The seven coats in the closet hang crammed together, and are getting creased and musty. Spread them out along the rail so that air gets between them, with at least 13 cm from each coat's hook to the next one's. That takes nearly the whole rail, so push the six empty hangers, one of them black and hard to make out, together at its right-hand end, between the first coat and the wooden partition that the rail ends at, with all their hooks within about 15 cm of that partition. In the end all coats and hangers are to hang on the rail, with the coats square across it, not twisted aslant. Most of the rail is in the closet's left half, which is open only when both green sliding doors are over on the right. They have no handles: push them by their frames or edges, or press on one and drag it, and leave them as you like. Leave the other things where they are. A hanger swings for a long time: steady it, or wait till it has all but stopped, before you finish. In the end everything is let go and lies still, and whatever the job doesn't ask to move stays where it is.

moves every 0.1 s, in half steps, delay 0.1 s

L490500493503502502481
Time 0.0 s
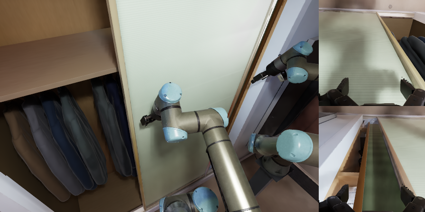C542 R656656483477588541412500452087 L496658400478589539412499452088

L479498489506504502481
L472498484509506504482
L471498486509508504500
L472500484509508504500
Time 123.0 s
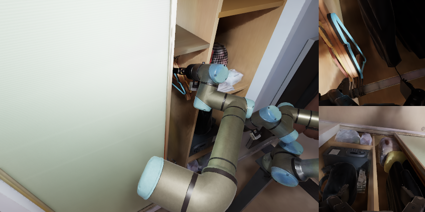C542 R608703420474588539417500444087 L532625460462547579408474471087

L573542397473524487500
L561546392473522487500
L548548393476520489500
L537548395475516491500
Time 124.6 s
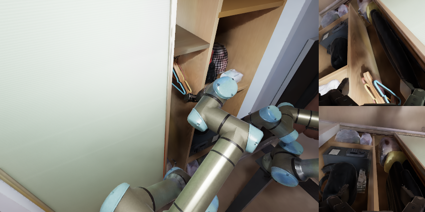C542 R608703420474588539417500444087 L550642418489577563401483504087

hold
hold
hold
hold
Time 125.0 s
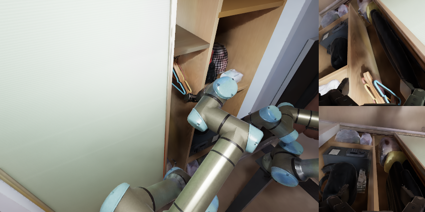C542 R608703420474588539417500444087 L550642418489577563401483504087

hold
hold
hold
hold
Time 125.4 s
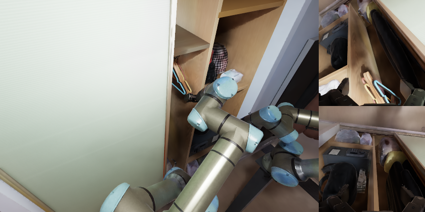C542 R608703420474588539417500444087 L550642418489577563401483504087

done
